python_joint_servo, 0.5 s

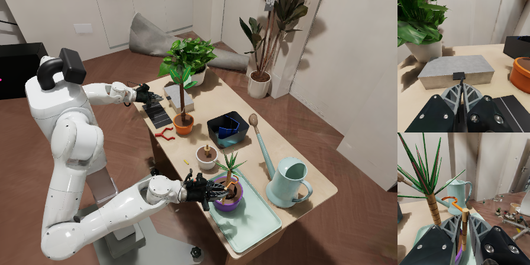R joints -132 -52 114 -125 50 12 -25, 402 -430 197, 92 -28 -27, -29 -96 -2, 10. L joints 117 -53 -93 -106 -35 11 -2, 436 315 68, 90 -14 -42, -15 -99 1, 0. Camera 83 -829 1082, 31 59 -74, 89 -46 0
right.servo_j([-2.306, -0.902, 1.983, -2.185, 0.872, 0.206, -0.430])
right.gripper.move(0.010)
left.servo_j([2.036, -0.917, -1.627, -1.848, -0.609, 0.196, -0.035])
left.gripper.move(0.000)

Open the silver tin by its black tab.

right.servo_j([-2.233, -0.879, 1.928, -2.162, 0.864, 0.222, -0.473])
right.gripper.move(0.000)
left.servo_j([2.010, -0.932, -1.615, -1.847, -0.606, 0.240, 0.014])
